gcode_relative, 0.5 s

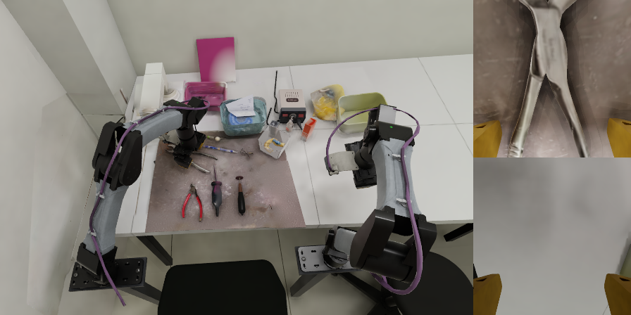R 213 -406 161, 23 -8 -97, 97 5 23, 72. L 391 92 12, 1 -1 -100, 88 -47 2, 72. Camera -184 -47 891, 53 -2 -85, -6 -100 -2

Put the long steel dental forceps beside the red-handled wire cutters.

T1 G91 G1 X0.0 Y0.0 Z0.0 A0.0 B0.0 C0.0 S72.5
T2 G91 G1 X-1.1 Y0.9 Z0.6 A0.2 B0.2 C-0.1 S28.7
